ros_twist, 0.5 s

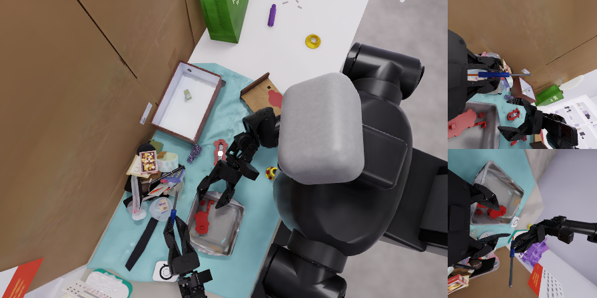R 238 192 124, 14 94 -30, 84 5 54, 69. L 318 278 184, 66 -72 -20, -70 -50 -50, 16. Camera 199 141 1059, 7 -16 -98, -91 -41 0

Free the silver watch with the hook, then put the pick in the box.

right_twist: {linear: {x: 0.055, y: -0.263, z: 0.073}, angular: {x: 0.55, y: 0.70, z: -0.29}}
right_gripper: {position: 0.052}
left_twist: {linear: {x: -0.016, y: -0.198, z: -0.019}, angular: {x: -0.32, y: 0.09, z: -0.26}}
left_gripper: {position: 0.000}
